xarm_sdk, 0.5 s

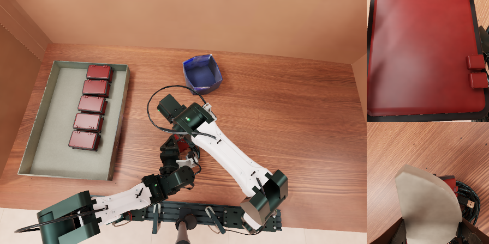R 290 -1 180, 23 -9 -97, -74 -67 -11, 45. L 253 60 109, 91 -1 -41, -40 -20 -89, 72. Camera 74 20 893, 33 1 -94, 7 -100 1
right.set_servo_cartesian([290.0, -1.1, 179.6, -173.3, -12.9, -49.5])
right.set_gripper_position(418)
left.set_servo_cartesian([253.1, 59.7, 108.7, -114.7, -11.0, -85.8])
left.set_gripper_position(671)

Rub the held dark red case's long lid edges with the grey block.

right.set_servo_cartesian([326.6, -60.1, 173.2, -174.2, -13.1, -59.7])
right.set_gripper_position(0)
left.set_servo_cartesian([251.8, 59.9, 105.9, -115.6, -16.1, -83.3])
left.set_gripper_position(289)
